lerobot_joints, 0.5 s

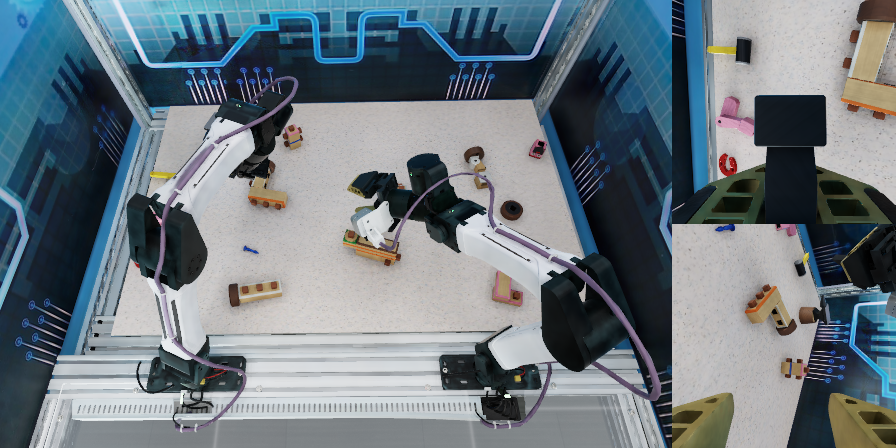R joints 29 81 49 1 -30 -95, 313 -34 193, 40 80 -44, 39 29 88, 53. L joints -25 112 107 -78 -33 -18, 398 229 192, 31 46 -83, 2 -88 -48, 13. Camera -165 -2 933, 49 1 -87, -1 -100 -2
{"right_j1.pos": 28.8, "right_j2.pos": 80.5, "right_j3.pos": 49.3, "right_j4.pos": 0.7, "right_j5.pos": -29.8, "right_j6.pos": -94.8, "right_grip.pos": 57, "left_j1.pos": -24.5, "left_j2.pos": 112.0, "left_j3.pos": 107.4, "left_j4.pos": -78.3, "left_j5.pos": -32.6, "left_j6.pos": -18.1, "left_grip.pos": 14}

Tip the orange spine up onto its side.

{"right_j1.pos": 36.9, "right_j2.pos": 81.8, "right_j3.pos": 60.5, "right_j4.pos": -21.8, "right_j5.pos": -6.9, "right_j6.pos": -79.0, "right_grip.pos": 57, "left_j1.pos": -24.0, "left_j2.pos": 112.6, "left_j3.pos": 107.2, "left_j4.pos": -80.0, "left_j5.pos": -34.7, "left_j6.pos": -16.5, "left_grip.pos": 0}
